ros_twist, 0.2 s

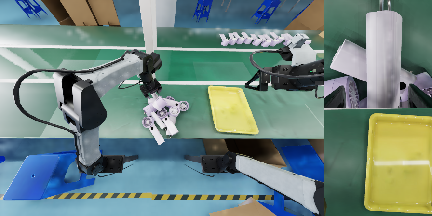R 274 -357 298, 46 -1 -89, 0 -100 1, 98. L 372 57 79, 0 -16 -99, 51 -85 13, 60. Camera 52 12 550, 44 -1 -90, 0 -100 2

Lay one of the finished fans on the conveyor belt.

right_twist: {linear: {x: 0.000, y: 0.000, z: 0.000}, angular: {x: 0.00, y: 0.00, z: 0.00}}
right_gripper: {position: 0.098}
left_twist: {linear: {x: -0.001, y: -0.009, z: -0.044}, angular: {x: 0.00, y: -0.01, z: 0.00}}
left_gripper: {position: 0.061}
